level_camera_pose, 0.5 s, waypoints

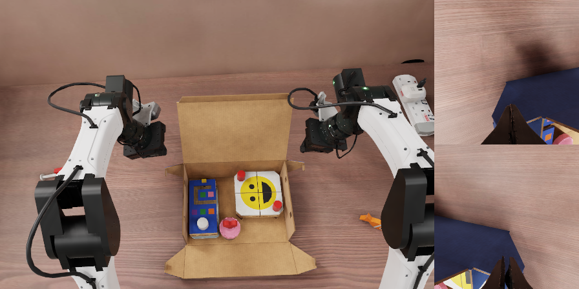R 206 786 428, -42 91 9, 91 42 3, 0. L -145 784 420, 41 90 11, 91 -42 2, 0. Camera 898, -1 87 49, 100 1 0
R552696357458591509591542503000 L464696355541590511591458502000

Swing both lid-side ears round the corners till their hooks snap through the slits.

R548704346458591507591542502000 L468704344541591509591458503000
